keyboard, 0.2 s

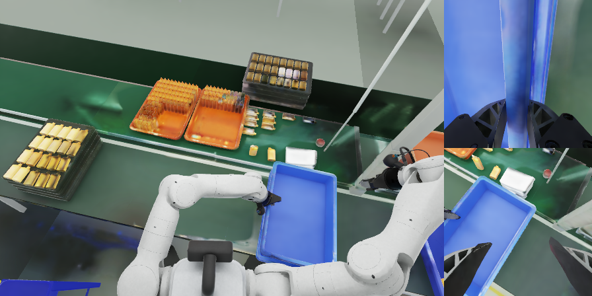R 570 828 439, -13 90 41, 95 0 31, 82. L 264 1139 466, 48 87 8, -86 45 22, 18. Camera 1285, 2 82 57, 100 -3 0

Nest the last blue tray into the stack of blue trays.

L> a1 f3 x18
